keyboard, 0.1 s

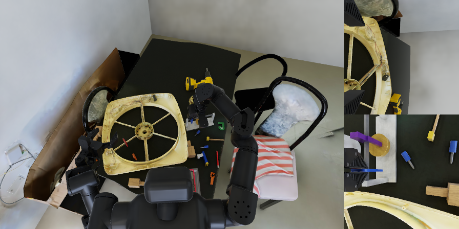R 106 1061 713, -7 96 29, -97 0 -23, 5. L -375 965 571, 25 27 93, 97 -2 -25, 108. Camera 1185, -1 82 57, 100 2 0

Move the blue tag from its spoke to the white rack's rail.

R> w1 x5
